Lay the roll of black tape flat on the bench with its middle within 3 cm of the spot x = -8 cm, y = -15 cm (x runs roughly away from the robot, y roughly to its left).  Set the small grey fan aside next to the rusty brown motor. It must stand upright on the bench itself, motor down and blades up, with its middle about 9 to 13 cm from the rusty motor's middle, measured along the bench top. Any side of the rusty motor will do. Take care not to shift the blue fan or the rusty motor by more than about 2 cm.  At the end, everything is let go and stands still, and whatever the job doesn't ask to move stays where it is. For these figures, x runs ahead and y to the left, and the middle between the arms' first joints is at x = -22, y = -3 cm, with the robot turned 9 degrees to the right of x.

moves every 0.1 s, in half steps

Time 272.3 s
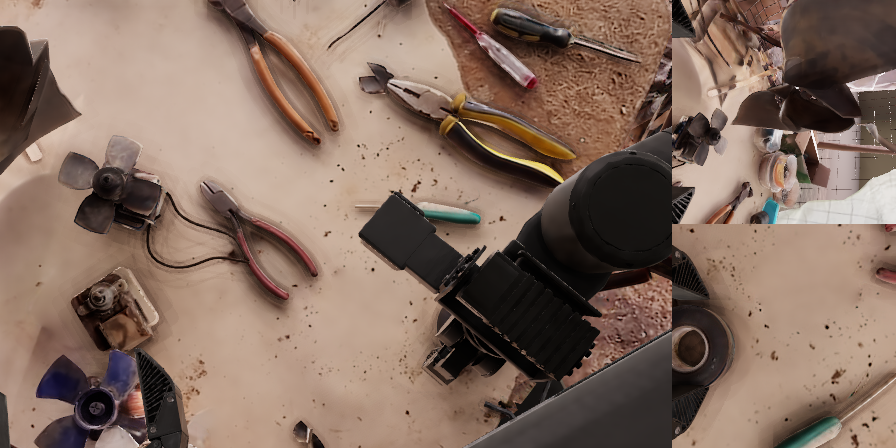C579 R531703264500600499565501576068e604619299 L444660261475527593597504525108e489607128

hold
hold
hold
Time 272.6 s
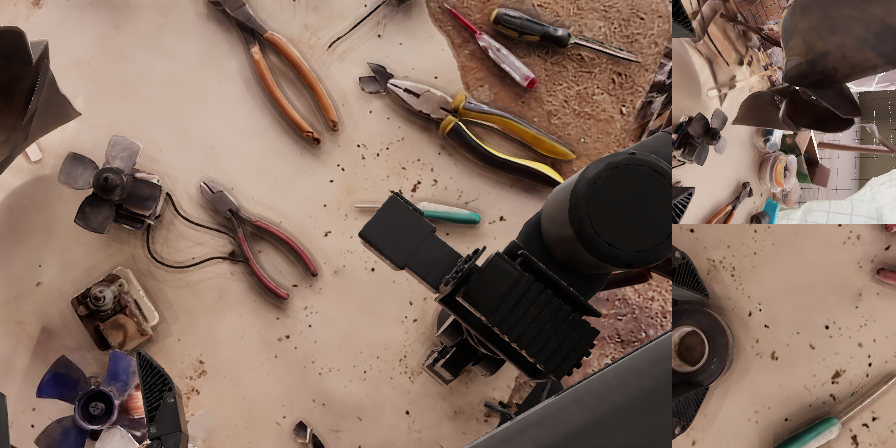C579 R531703264500600499565501576068e604619299 L444660261475527593597504525108e489607128

R502502501500500500520
R502502501500500500519
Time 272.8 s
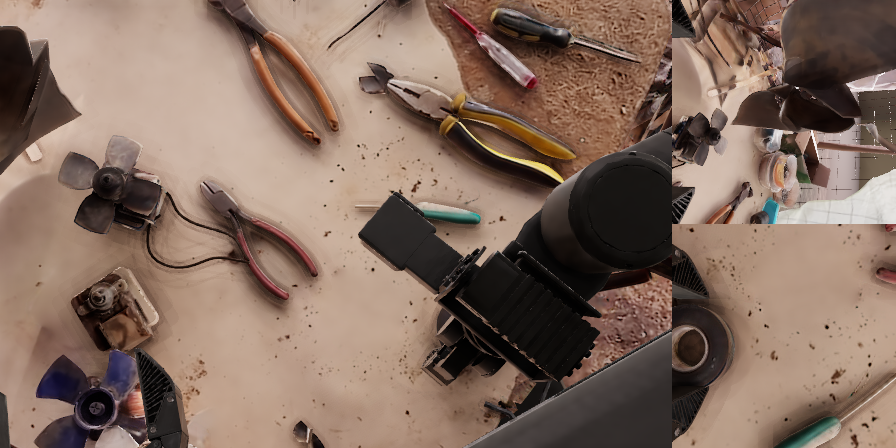C579 R532703264500600499565500576075e604619299 L444660261475527593597504525108e489607128

R501502498500500500517
R498500499500500500508
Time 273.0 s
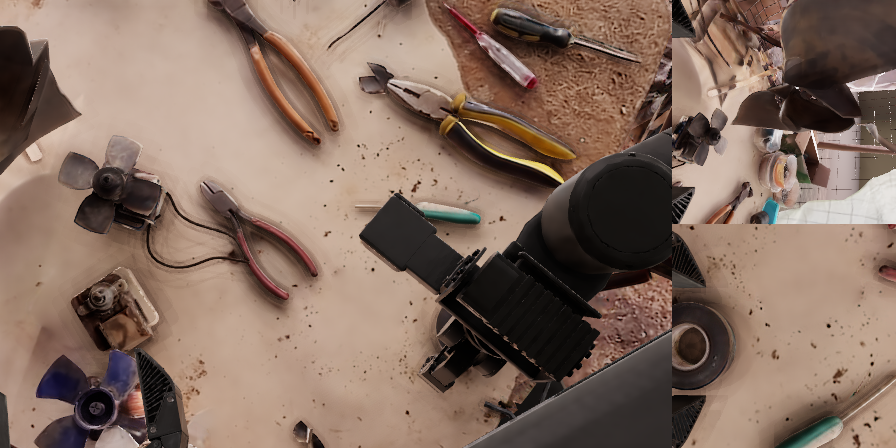C579 R532703264500600499565500576085e604619299 L444660261475527593597504525108e489607128

hold
hold
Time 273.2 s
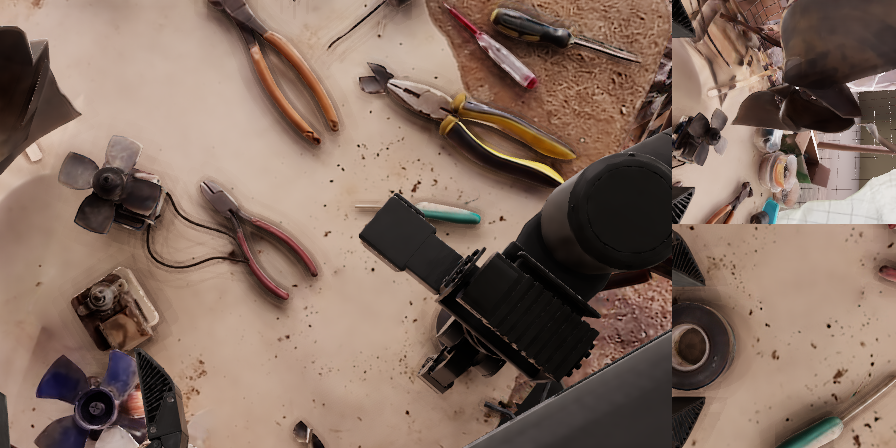C579 R532703264500600499565500576087e604619299 L444660261475527593597504525108e489607128

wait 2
R500464500
R500430500
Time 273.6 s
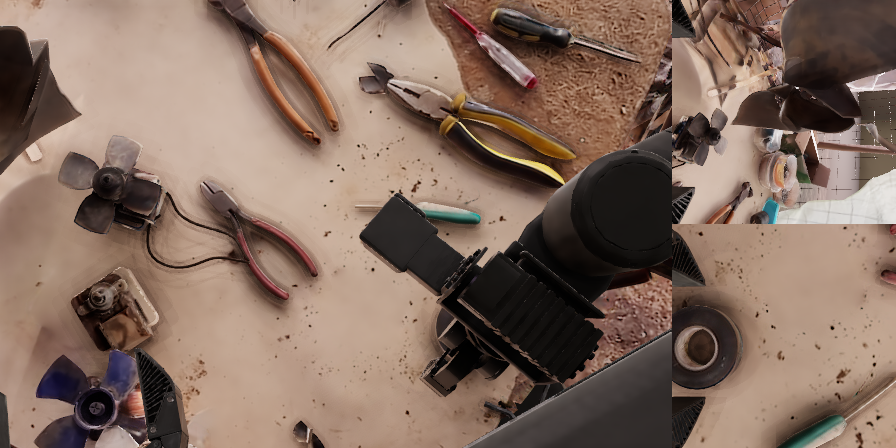C579 R532699263501600499565500576087e604618300 L444660261475527593597504525108e489607128

R496414505
R496414505
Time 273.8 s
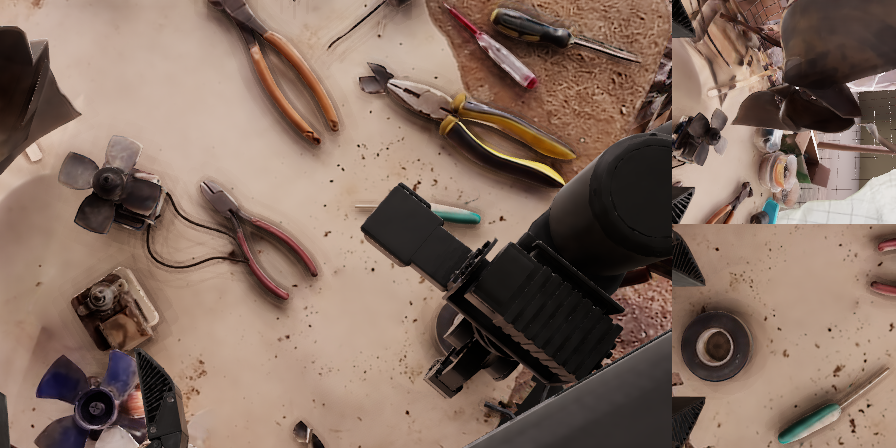C579 R532692263501600498565500576087e604616301 L444660261475527593597504525108e489607128

R496450505e496466522
R496484505e494476515
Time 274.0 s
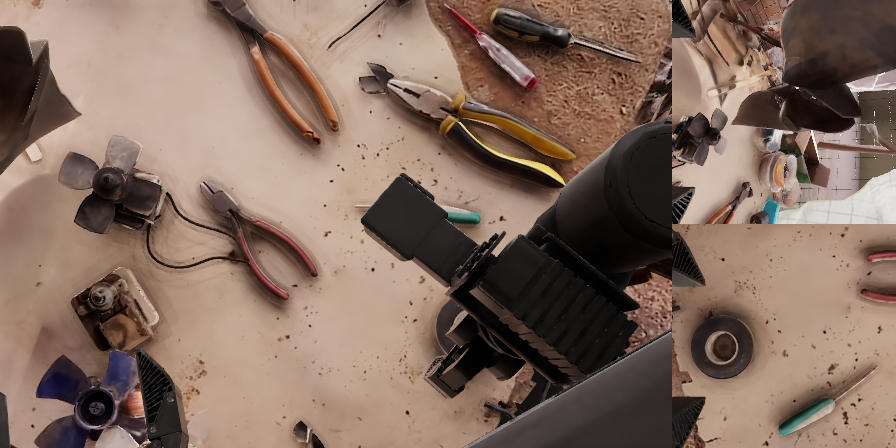C579 R531686264500600499565501576087e604613303 L444660261475527593597504525108e489607128

R502498505
hold
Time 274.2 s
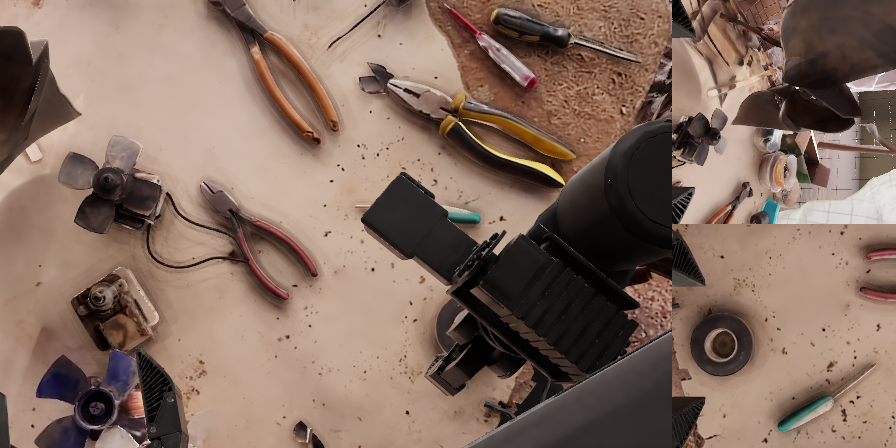C579 R532686264500600499565500576087e604612303 L444660261475527593597504525108e489607128

hold
hold
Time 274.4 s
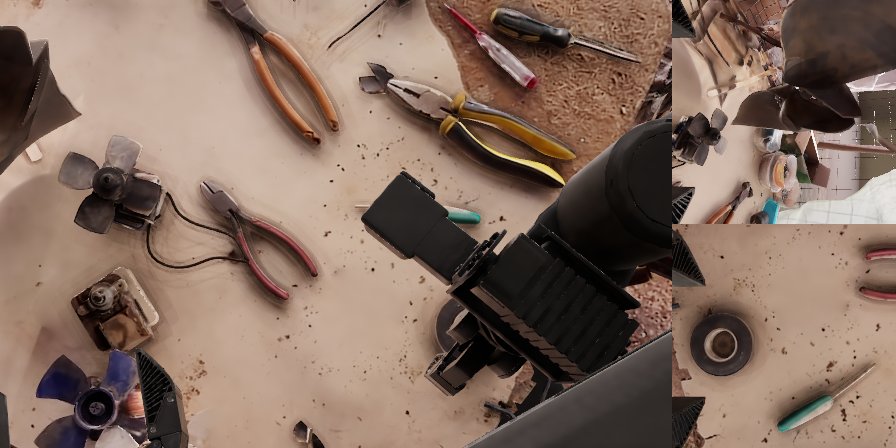C579 R532686264500600499565500576087e604612303 L444660261475527593597504525108e489607128

hold
hold
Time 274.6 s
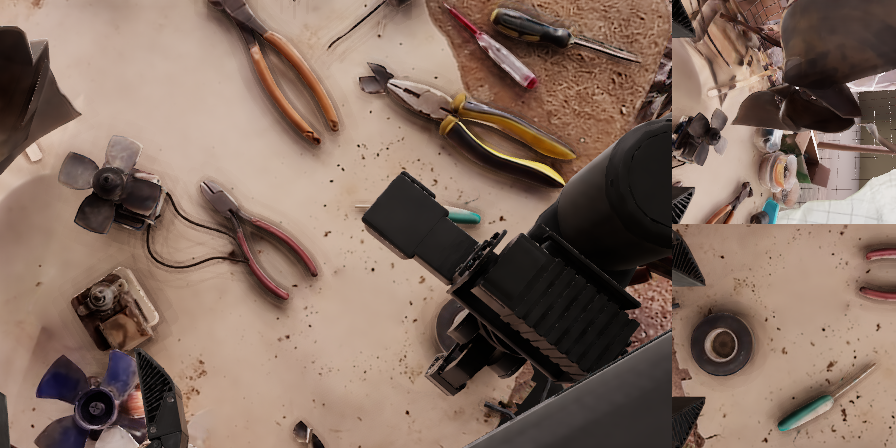C579 R532686264500600499565500576087e604612303 L444660261475527593597504525108e489607128

hold
hold
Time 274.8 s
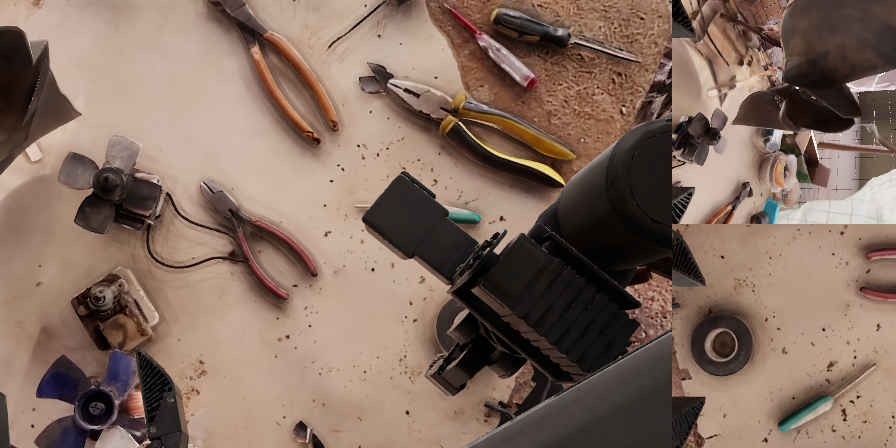C579 R532686264500600499565500576087e604612303 L444660261475527593597504525108e489607128

hold
hold
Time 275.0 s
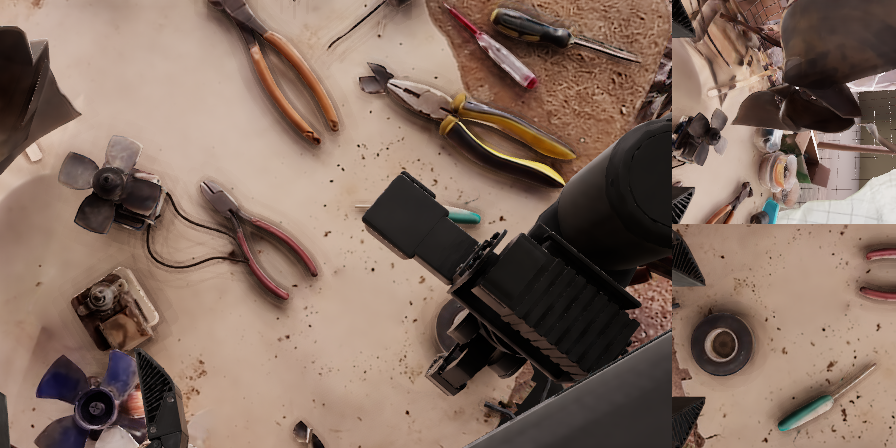C579 R532686264500600499565500576087e604612303 L444660261475527593597504525108e489607128

hold
hold
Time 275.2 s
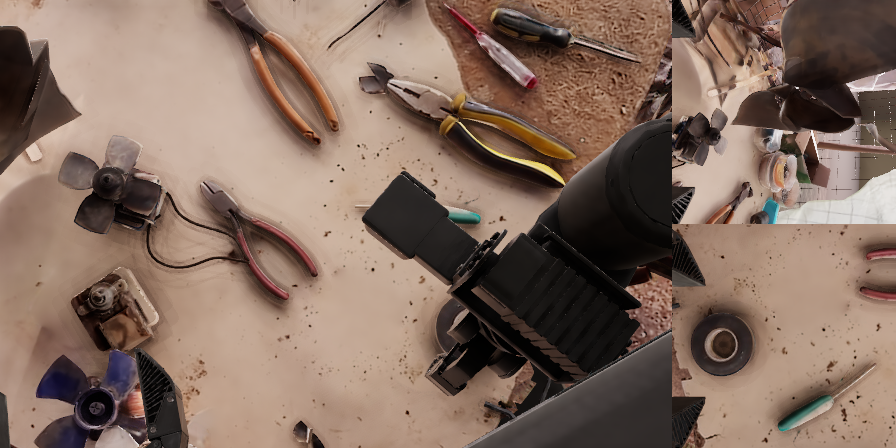C579 R532686264500600499565500576087e604612303 L444660261475527593597504525108e489607128

hold
hold
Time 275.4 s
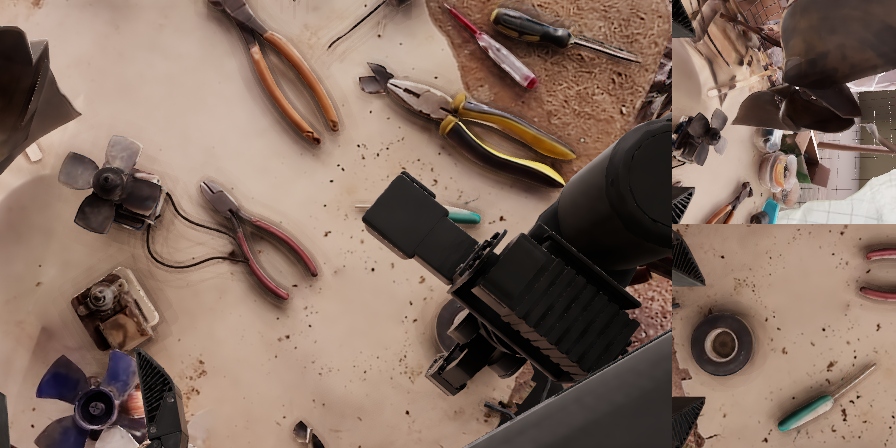C579 R532686264500600499565500576087e604612303 L444660261475527593597504525108e489607128

done
